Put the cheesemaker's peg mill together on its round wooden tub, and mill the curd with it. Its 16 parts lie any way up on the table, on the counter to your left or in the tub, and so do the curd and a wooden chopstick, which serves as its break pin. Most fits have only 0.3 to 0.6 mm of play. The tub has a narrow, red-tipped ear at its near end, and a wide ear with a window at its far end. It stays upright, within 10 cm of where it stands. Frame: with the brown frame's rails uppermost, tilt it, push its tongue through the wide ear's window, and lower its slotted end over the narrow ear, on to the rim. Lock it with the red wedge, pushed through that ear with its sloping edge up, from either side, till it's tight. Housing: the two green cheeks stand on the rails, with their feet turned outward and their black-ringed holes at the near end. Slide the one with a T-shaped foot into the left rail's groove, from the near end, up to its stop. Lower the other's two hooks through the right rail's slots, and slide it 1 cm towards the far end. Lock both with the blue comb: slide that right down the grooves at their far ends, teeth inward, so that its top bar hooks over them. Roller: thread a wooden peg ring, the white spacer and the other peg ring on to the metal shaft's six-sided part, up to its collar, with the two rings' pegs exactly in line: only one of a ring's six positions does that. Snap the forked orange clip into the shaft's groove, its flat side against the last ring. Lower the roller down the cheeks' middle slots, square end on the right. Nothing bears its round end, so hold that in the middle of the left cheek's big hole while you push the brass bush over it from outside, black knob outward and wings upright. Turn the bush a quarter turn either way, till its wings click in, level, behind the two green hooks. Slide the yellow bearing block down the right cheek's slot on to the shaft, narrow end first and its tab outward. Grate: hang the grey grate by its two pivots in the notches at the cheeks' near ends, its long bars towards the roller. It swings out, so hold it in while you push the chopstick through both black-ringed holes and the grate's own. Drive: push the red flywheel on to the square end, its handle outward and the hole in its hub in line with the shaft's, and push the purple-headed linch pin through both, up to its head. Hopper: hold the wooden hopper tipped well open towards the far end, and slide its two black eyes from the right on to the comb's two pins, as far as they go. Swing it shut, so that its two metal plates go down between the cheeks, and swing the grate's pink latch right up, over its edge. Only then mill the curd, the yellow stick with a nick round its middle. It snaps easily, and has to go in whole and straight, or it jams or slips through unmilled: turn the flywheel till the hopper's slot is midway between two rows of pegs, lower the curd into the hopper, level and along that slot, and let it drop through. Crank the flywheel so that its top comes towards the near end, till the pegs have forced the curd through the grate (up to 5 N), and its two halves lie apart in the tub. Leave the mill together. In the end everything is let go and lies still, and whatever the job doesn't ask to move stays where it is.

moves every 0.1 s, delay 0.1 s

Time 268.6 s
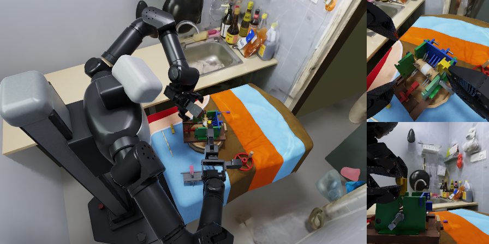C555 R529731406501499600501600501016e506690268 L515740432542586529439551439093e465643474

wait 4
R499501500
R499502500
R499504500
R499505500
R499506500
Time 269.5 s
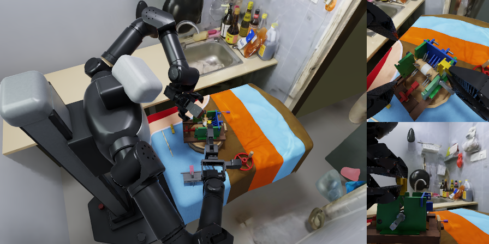C555 R529731405501500600501600500016e506689268 L515740432542586529439551439093e465643474

R499506500
R499506500
R499506499
R500507499
R500507500
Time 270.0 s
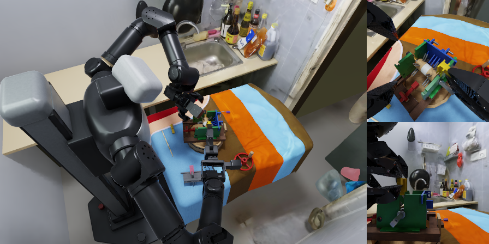C555 R529732405501500600501600500016e506690268 L515740432542586529439551439093e465643474

R499506500
R499506499
R499507499
R499507500
R499507500
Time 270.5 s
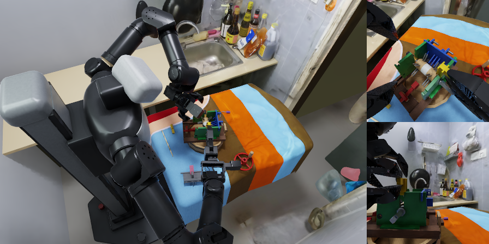C555 R529734405501499600501600501016e506691269 L515740432542586529439551439093e465643474

R500506499
R500507499
R500507500
R500506500
R500505499
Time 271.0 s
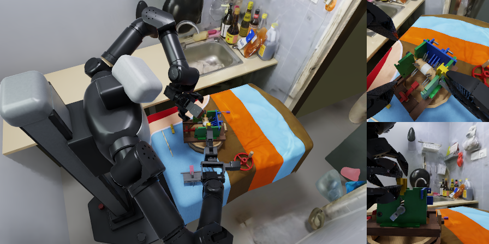C555 R528735405500499600501600501016e506692269 L515740432542586529439551439093e465643474

R500505499
R500505499
R500505499
R500505499
R500505499
R500505499
R500504499
R500504499
R500504499
R500504499
R500504499
R500504499
R500504499
R500504499
R500504499
R500503499
R500503500498500500490
R500502501
R500502501
R499502501
R500502500
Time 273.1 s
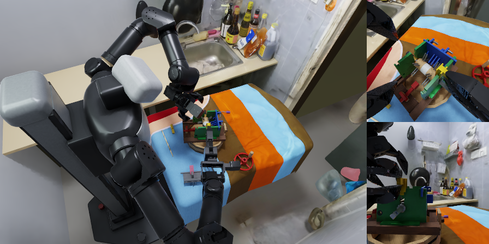C555 R528736406501500600501600500016e506692270 L515740432542586529439551439093e465643474

R500503499
R500504499
R500505500
R500505500
R500504500
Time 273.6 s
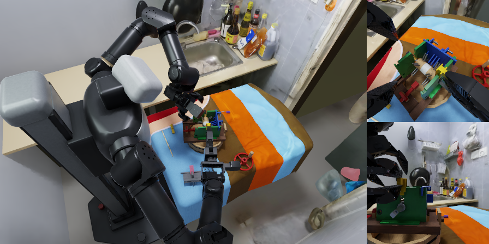C555 R528737406500500600501600500016e506693270 L515740432542586529439551439093e465643474

R500503500
R499502500
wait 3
R500505500
R500508500
R500507500
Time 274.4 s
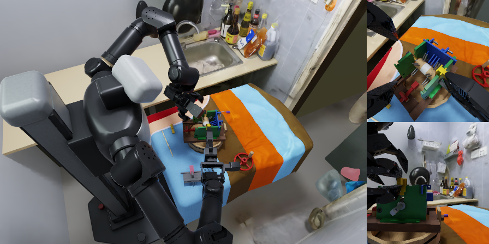C555 R529739406501501600501600499016e506693270 L515740432542586529439551439093e465643474

R499501501
R499500501
R499501501
R500501502
R500501502
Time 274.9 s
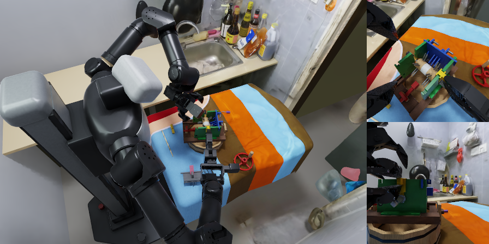C555 R529743405501502600501600498016e506694271 L515740432542586529439551439093e465643474

R499499501
R499498501
R499498501
R499498501
R499498501
R499498501
R499498501
R499498501
R499498501
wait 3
R500499501500500499514
R500499501500500499505
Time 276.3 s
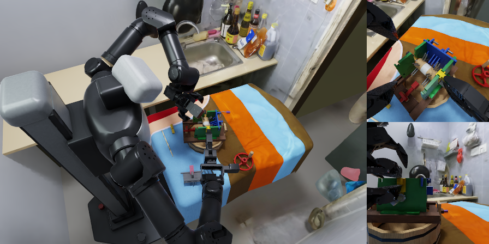C555 R529743406501501600501600499017e507695271 L515740432542586529439551439093e465643474

hold
hold
R501502499
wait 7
R500500495
R500500490
R500498485
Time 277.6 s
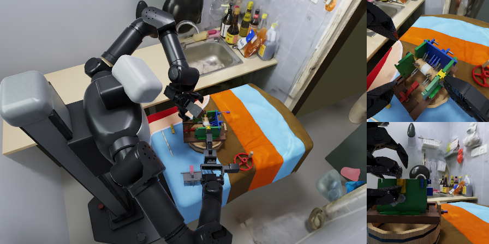C555 R529743405501501600502600498020e506694271 L515740432542586529439551439093e465643474

R499496483
R499491476
R498488471
R491490464498495498506
R482494460495490496506
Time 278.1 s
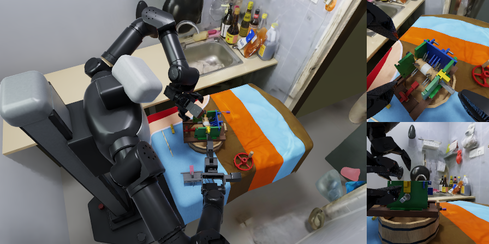C555 R527741392499503600502600497021e502687264 L515740432542586529439551439093e465643474

R482501454491488495517
R480507452488487496514
R485516453488489497523
R486521456489491499516
R488524462491494501511
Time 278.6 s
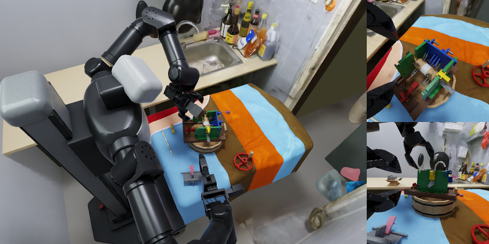C555 R516748368478523595509597479043e497675258 L515740432542586529439551439093e465643474

R489524468492495501500
R488527470492496502500
R489528471493497503500
R488531470493497504500
R486533470492497505500
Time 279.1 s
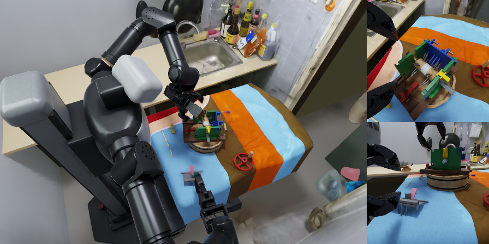C555 R510763351470536588509593464050e495674257 L515740432542586529439551439093e465643474

R489525478494498504500
R493516486497499503500
R497506495
R498501500
R499498503
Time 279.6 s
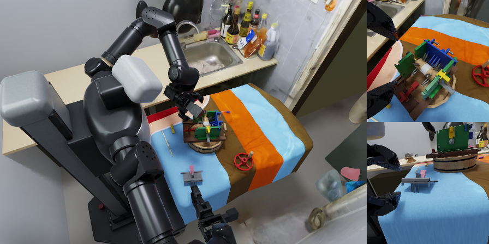C555 R507773342466542584505590457050e496677257 L515740432542586529439551439093e465643474

R499498503
R500497502
R500497502
R500498502
R500498502
R500498502
R500498501
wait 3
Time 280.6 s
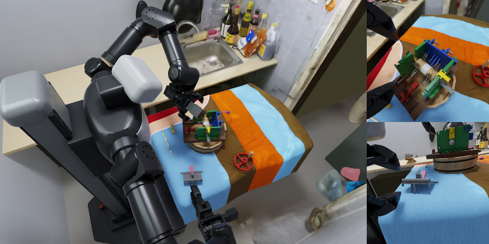C555 R506773342465541584505590458050e496677258 L515740432542586529439551439093e465643474

R498502507500500500494
R495505513500501500494
R492508519500501500491
R490510520500500501494
R490509518
R492508515
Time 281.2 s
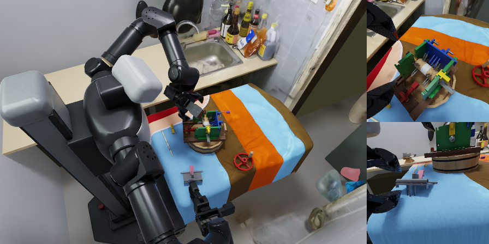C555 R504776350466541585505590458042e498680259 L515740432542586529439551439093e465643474

R493507512
R494505511
R495505508
R496504507
R497503504
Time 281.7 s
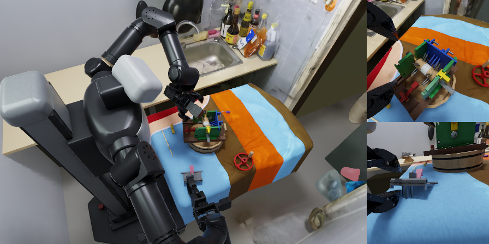C555 R502779355466541585505590458041e499683260 L515740432542586529439551439093e465643474

R498501501
R499501500499500500460
R499501500499500500460
R499500499500500500469
R500500499500500500484
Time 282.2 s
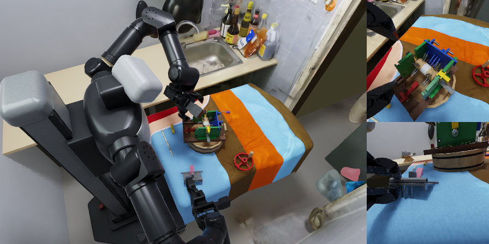C555 R501779356466542584505590457017e499683261 L515740432542586529439551439093e465643475

R500500500500500500484
R500500500500500500484
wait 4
R500494499 L502495497497502500500
R500488499 L505491495493505501500
R503477497501501499490 L510480491486510501488
R506468495 L513473487480513502488
